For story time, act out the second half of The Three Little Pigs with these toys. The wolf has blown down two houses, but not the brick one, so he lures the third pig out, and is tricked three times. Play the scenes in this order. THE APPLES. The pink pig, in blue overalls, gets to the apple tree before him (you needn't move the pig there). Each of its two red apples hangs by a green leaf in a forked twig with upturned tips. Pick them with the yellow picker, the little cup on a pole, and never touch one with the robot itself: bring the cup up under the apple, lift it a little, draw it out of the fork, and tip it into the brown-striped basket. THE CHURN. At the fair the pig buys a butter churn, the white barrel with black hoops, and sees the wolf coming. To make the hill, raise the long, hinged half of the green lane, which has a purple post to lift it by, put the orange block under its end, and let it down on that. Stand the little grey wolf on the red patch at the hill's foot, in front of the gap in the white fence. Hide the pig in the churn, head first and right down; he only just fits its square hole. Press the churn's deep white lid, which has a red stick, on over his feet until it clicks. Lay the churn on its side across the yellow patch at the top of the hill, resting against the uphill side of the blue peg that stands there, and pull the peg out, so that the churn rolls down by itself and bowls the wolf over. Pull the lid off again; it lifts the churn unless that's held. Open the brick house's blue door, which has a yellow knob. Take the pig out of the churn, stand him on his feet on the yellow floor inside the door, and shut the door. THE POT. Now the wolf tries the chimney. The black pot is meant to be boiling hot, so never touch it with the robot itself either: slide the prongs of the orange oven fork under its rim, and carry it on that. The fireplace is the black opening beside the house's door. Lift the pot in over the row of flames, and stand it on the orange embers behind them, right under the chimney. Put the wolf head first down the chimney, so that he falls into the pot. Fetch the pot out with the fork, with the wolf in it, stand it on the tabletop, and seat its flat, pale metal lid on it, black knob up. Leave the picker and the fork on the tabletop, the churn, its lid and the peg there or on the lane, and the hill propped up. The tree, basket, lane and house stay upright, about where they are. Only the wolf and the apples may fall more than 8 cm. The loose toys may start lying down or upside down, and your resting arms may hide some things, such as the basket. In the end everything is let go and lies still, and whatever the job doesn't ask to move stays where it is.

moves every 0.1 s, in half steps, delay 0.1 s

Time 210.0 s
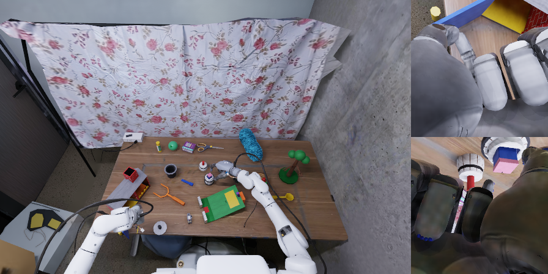C549 R514787423463593500520508402047e595741313 L401770341421562503542550576000e393708250

R500492497509476479500 L500496503e494478498
R500488500510474475500
R502486501511474473500
R498486499511474473500
R500488500510474475500
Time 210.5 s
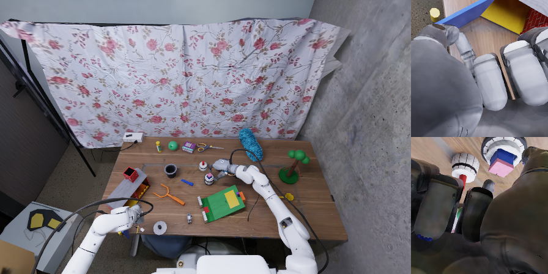C549 R515785422482598502541509409047e596735320 L401769341421561503542550576000e392705250

R500488500510474475500
R502488501509474472500
R497486500508474471500
R496484499508474473500 Le497486498
R494488501505484484500 Le497486498
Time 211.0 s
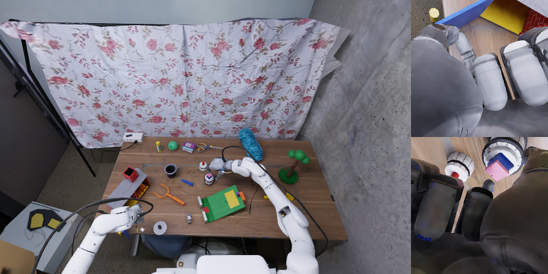C549 R515783421505600507562503422047e594726329 L401769341421561503542550576000e392705250

R498494503502496494500
hold
hold
hold
hold
hold
